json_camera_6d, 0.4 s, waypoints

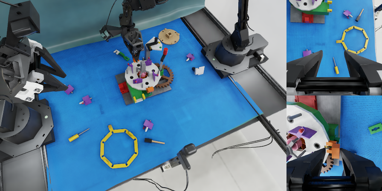R -37 -175 711, 8 68 73, -35 -67 66, 26. L -204 -38 407, 55 29 78, 36 76 -54, 38. Camera 646, 2 -46 -89
{"right": {"position": [-0.037, -0.175, 0.711], "rotation": [-0.933, 0.309, -0.185, -0.351, -0.666, 0.658], "gripper": 0.026}, "left": {"position": [-0.204, -0.038, 0.407], "rotation": [0.751, -0.581, -0.315, 0.362, 0.760, -0.539], "gripper": 0.038}}

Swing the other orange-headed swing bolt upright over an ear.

{"right": {"position": [-0.034, -0.169, 0.710], "rotation": [-0.931, 0.319, -0.179, -0.355, -0.673, 0.649], "gripper": 0.026}, "left": {"position": [-0.204, -0.038, 0.406], "rotation": [0.753, -0.580, -0.309, 0.364, 0.760, -0.538], "gripper": 0.039}}
